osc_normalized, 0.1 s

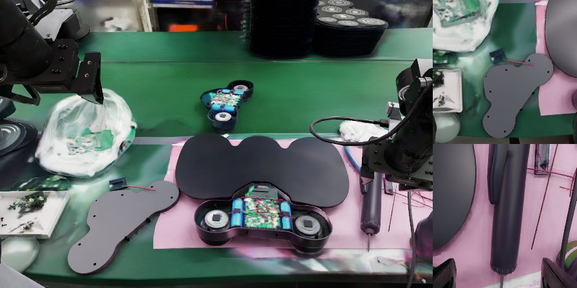R 286 -273 113, 30 -7 -95, -27 -96 -2, 61. L 280 263 302, 46 0 -89, 0 -100 0, 98. Camera -116 13 541, 76 4 -64, 3 -100 -3

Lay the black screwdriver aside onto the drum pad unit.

[0.006, -0.002, -0.019, -0.003, -0.001, -0.010, -0.23, 0.000, 0.000, 0.000, 0.000, 0.000, 0.000, -1.00]
